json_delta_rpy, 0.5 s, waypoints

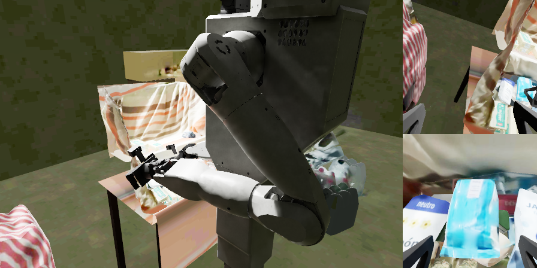R 554 -68 -12, 73 8 -67, 2 -99 -10, 89. L 362 234 161, 93 -4 -36, 7 -95 30, 89. Base. Head 0 54. Camera -454 701 644, 66 -67 -34, -71 -71 0

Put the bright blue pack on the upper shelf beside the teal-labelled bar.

{"right": {"position": {"x": 25.4, "y": 2.9, "z": -29.6}, "rotation": {"roll": 1.1, "pitch": -0.1, "yaw": -1.1}, "grip": 1.00}, "left": {"position": {"x": 0.0, "y": -0.1, "z": -0.3}, "rotation": {"roll": 0.0, "pitch": 0.0, "yaw": 0.1}}}
